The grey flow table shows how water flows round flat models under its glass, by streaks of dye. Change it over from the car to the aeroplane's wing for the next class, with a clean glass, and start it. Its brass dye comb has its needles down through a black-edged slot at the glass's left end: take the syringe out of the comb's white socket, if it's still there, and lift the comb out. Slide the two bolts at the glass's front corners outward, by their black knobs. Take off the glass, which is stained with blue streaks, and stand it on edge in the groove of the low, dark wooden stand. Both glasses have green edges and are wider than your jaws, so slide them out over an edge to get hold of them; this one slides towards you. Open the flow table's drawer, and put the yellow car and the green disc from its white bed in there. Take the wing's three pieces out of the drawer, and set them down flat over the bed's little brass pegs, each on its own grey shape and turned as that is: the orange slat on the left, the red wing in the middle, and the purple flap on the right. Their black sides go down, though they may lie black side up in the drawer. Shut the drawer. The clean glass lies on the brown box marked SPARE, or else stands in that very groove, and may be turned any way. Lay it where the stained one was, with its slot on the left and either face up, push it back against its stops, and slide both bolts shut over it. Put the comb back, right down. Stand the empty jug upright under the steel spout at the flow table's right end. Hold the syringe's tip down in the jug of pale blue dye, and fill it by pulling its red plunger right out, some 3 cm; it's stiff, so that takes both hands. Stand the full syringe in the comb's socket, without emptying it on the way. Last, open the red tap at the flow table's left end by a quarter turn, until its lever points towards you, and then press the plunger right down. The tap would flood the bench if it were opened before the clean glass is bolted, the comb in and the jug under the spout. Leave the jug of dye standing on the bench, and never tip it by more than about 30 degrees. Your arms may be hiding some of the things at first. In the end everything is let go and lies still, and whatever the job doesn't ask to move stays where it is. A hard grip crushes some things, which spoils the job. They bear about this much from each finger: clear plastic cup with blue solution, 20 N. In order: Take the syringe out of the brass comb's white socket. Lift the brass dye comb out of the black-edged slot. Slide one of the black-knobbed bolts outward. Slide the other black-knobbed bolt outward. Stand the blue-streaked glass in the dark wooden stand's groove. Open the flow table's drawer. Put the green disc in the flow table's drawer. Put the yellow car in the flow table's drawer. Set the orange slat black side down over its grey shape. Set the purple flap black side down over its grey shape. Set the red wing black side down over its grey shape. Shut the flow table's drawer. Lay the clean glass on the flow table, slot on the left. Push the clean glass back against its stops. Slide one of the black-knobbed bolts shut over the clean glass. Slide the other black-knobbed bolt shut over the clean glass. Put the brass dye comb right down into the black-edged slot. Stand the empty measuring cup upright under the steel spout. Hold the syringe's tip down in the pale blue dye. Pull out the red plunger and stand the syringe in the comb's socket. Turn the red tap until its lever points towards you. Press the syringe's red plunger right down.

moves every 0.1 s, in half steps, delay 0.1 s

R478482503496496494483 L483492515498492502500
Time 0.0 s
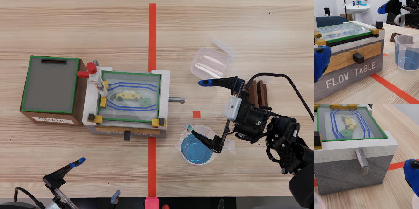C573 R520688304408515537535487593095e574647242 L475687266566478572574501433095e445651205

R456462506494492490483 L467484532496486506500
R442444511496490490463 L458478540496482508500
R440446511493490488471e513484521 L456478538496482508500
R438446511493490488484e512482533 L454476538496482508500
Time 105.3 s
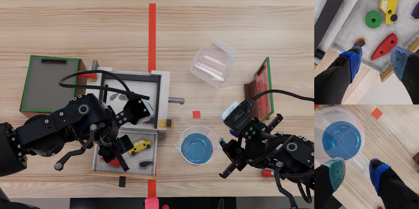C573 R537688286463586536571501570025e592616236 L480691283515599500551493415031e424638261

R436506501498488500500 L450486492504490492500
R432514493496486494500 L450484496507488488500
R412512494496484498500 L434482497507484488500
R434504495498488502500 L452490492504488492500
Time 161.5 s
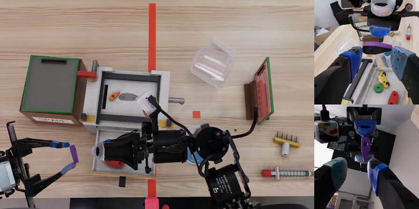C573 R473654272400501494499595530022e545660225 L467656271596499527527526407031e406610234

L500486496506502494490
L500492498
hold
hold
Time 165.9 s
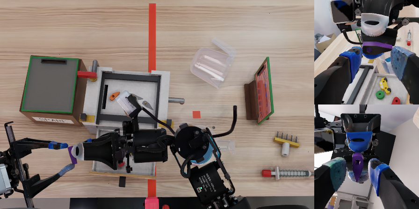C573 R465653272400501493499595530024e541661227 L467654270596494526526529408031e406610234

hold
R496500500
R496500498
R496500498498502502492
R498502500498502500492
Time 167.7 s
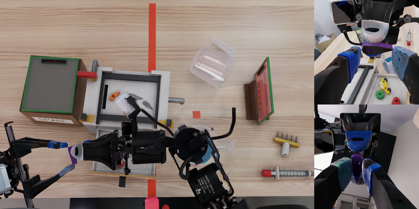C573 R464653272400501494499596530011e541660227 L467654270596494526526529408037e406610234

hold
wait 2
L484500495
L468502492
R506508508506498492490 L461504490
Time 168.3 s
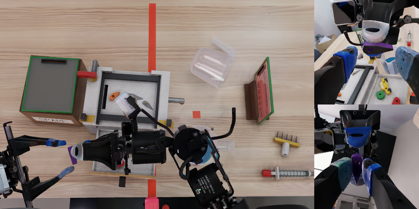C573 R464653272400501494499596530011e541661227 L466653270596493526527529408041e406610234

R513516515509496484490 L461506488
R521522527515494471490 L478504491
R528528533516494465490 L490504494
R532528539520494463490 L498502496
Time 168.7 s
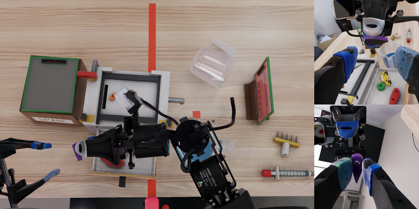C573 R466656274401514491510593535011e543661232 L460654269596494526527529408041e406609233

R534530538520494463490 L498502496
R534530538520494463490e539488564 L498502496
R532530537518492463490e539484566 L498502496
R534534536518492461490
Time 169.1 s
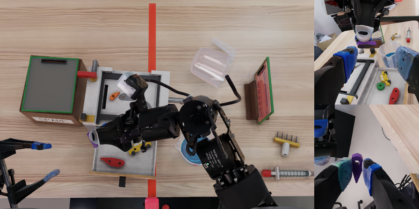C573 R471661280407535490527585545011e547660241 L460654269596494526527529408041e406609233

R534532540518494461490
R532530539518494463490
R532530539518492463490e533468562
R534530536518492463490e535462564
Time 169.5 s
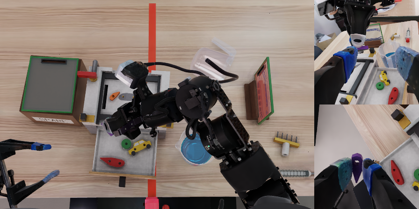C573 R477668286420559492545569556011e551657251 L460654269596494526526529408041e406609233

R538530542520494461490
R536530542518496461490
R534528538516494463490
R532526537518492463490e515456553
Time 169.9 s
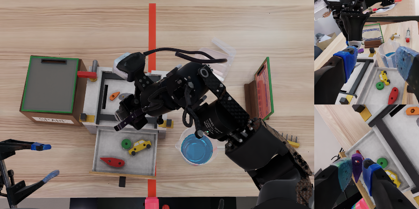C573 R483674293437578496557549566011e555651262 L460654269596494526526529408041e406609233

R532526539518492463490e515452553
R538526542520494461490
R538526544520496463490
R530524537516494465490
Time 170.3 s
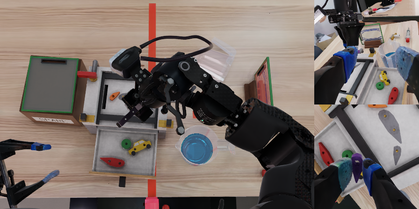C573 R489680299459591503563526573011e556644270 L460654269596494526526529408041e406609233

R524522531513494469490e492462536
R513512519509496482490e499464530
R513504517507498488490
R511504517508498490490
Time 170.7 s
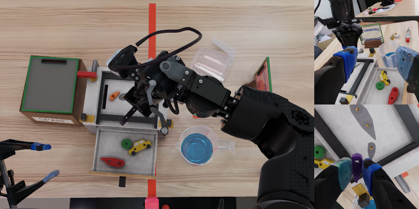C573 R494685305478597511563506578011e554639276 L460654269596494526526529408041e406609233

R511514512504500490490
R504518508504500494490
R502512504
R500512502
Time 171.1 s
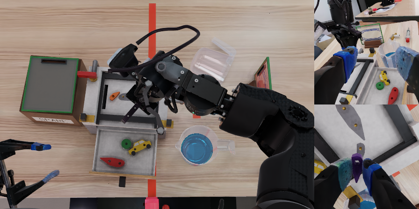C573 R496687307484598514563500578011e554638277 L460654269596494526526529408041e406609233

R500514500
R502518498
R502518498
R502516498
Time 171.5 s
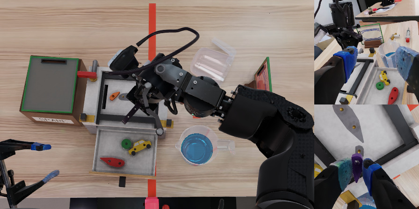C573 R496689307483598514563500578011e553638276 L460654269596494526526529408041e406609233

R500510498
hold
hold
hold
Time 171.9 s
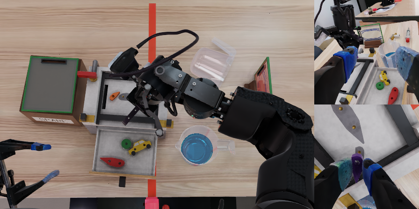C573 R496691307484598514563500578011e553639276 L460654269596494526526529408041e406609233

hold
R502506502
R502512502
R502514500
R500514500
R500514500
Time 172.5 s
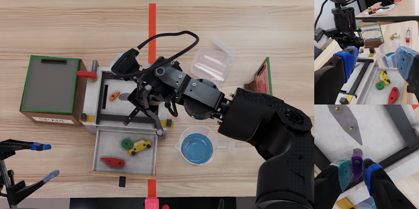C573 R496693307484598514563500578011e553640276 L460654269596494526526529408041e406609233

R500512500
R500506498
hold
hold
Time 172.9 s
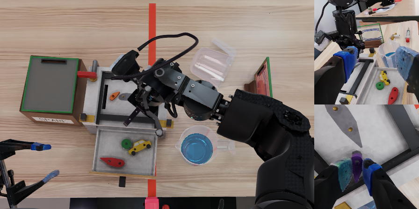C573 R496695307484598514563500578011e553640275 L460654269596494526526529408041e406609233

hold
R500500498
hold
R500504498
R500508498
R500510500
R500510500
R500506500e496512490
Re496512492
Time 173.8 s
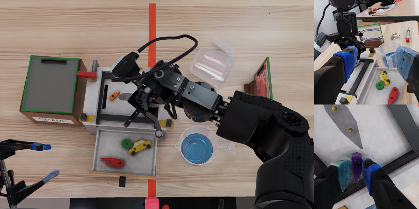C573 R496696307484598514563500577011e553641275 L460654269596494526526529408041e406609233

hold
hold
hold
R500498502500500500514
R500498500500500500512
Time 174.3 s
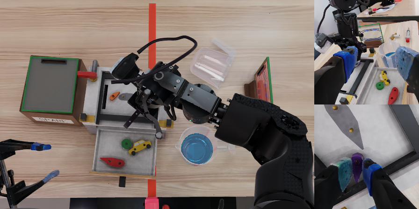C573 R496697307484598514563499578012e552642274 L460654269596494526526529408041e406609233

R500498500500500500510
hold
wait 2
R502488500
R504476498
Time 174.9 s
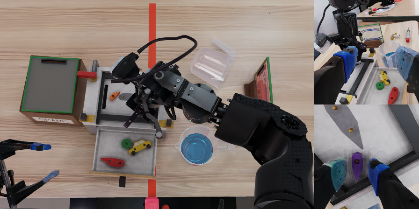C573 R496696307484598514563499578022e552642274 L460654269596494526526529408041e406609233

R506464498
R510458500
R502460494500494502500
R493464488502488504500
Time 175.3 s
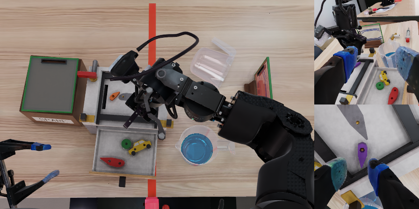C573 R496691305484598513562500578022e553641275 L460654269596494526526529408041e406609233

R479474473502480510500
R470482461501472512500
R464502450501468516505e510504494
R461520440501468518505e509514484
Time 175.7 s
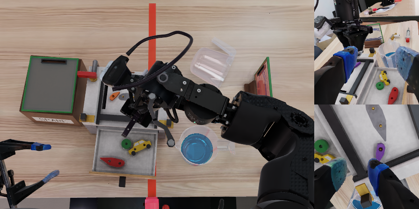C573 R491685300475596511549503587023e555640275 L460654269596494526526529408041e406609233

R482522455498480508500
R490526454502484506505
R488532449506480508505
R489538436502478508500
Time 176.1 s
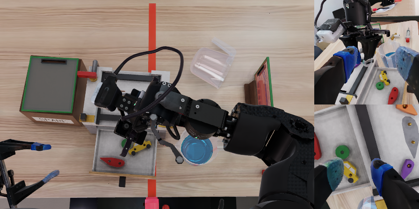C573 R486687293466594509537504593029e556642272 L460654269596494526526529408041e406609233

R493528440504480506500e508536454
R497518444506482504500e506536450
R495512444502488504500
R498510456502490502500
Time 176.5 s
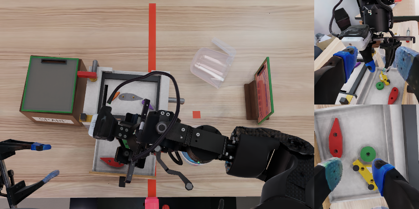C573 R484692282461592508522501598031e557648265 L460654269596494526526529408041e406609233

R498508468502492502500
R497512478e496522468
R495516486500496500500e490524464
R495514488
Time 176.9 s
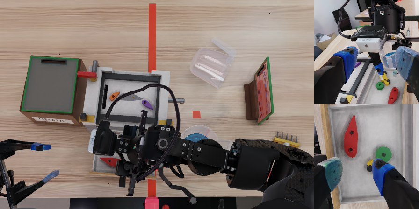C573 R483694276459591508516499599031e558650261 L460654269596494526526529408041e406609233

R494512492
R494512500
R492514500e489514483
R492516498e487516479
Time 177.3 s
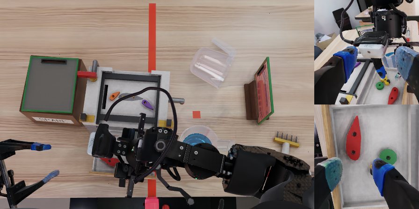C573 R482697275459591507515499599031e556652258 L460654269596494526526529408041e406609233

R492512494
R496506494
hold
hold
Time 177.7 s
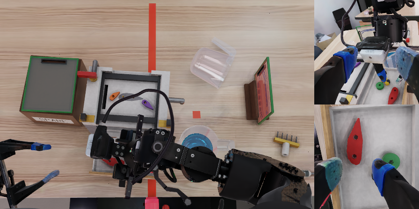C573 R481698275459591507515500599031e555654256 L460654269596494526526529408041e406609233

hold
R496504500500506500500
R492508500498510500500
R492510498498510500500
R492510498498506500500
R492514498
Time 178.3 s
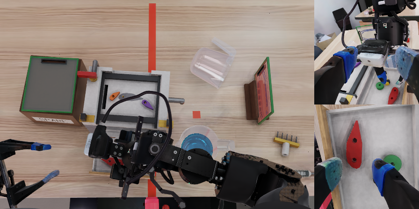C573 R480700275460591508520500598031e553655255 L460654269596494526526529408041e406609233

R490516500e485510483
R494512500e487510483
R494510496
R494512496
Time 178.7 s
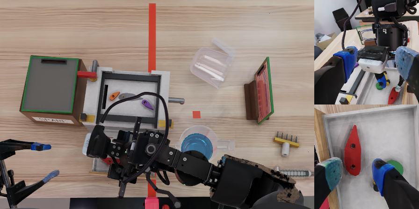C573 R479702275460591508521500598031e551656253 L460654269596494526526529408041e406609233

R494514500
R492514498
R494510498
R500510498
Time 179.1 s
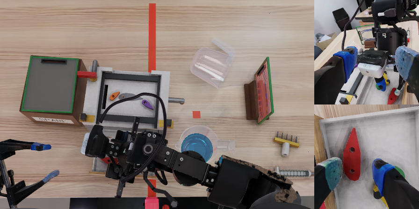C573 R478704276459591508522501598031e550657252 L460654269596494526526529408041e406609233

R504508496e498504490
R502504496e498504490
R500502494
R500502496
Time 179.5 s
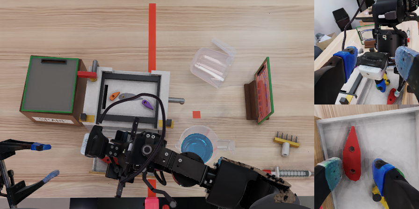C573 R478705276459591509521500598031e549657251 L460654269596494526526529408041e406609233

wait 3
R500500498500500500492
R500500496500500500492
R500500500500500500484
R500500502502500500485
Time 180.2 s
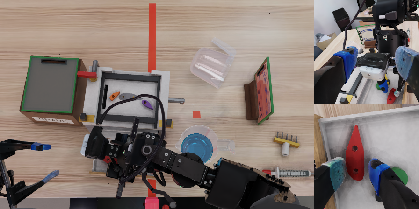C573 R478705275460591508522501598022e549657251 L460654269596494526526529408041e406609233

R500498504502502500487
R500498502500502500488
R500500502500500500492
R500500502500500500492
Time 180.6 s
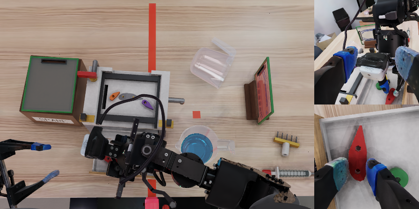C573 R478705275460591508521501598019e549657251 L460654269596494526526529408041e406609233

R500498502500500500492
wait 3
R500482500
R500464500
R498452506504500506490
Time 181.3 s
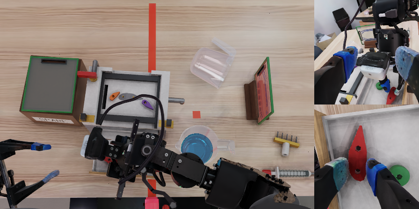C573 R478704274461592507521501598019e549657251 L460654269596494526526529408041e406609233

R500454510506498508490
R508462510507496512490
R515468513507494514490
R523462519511490519490
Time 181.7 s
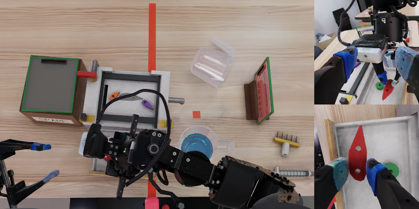C573 R478695275455589509518500598019e552656252 L460654269596494526526529408041e406609233

R527454523515488525490
R533450526517488529490 L515510515500506500495
R537450526517486529490 L532522531500512502495
R537456522515488523490 L544528548502514502493
